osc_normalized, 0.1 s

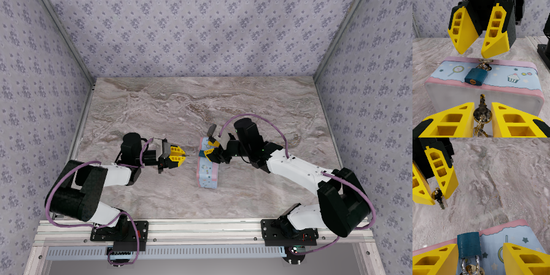R 257 -18 165, 28 81 -52, 93 -36 -5, 37. L 233 80 149, 11 -99 -12, -99 -11 -2, 14. Camera -160 -1 958, 50 -1 -86, -1 -100 0

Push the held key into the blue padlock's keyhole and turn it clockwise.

[-0.001, 0.011, 0.000, -0.025, -0.013, 0.022, 0.15, 0.000, 0.000, 0.000, 0.000, 0.000, 0.000, 0.77]
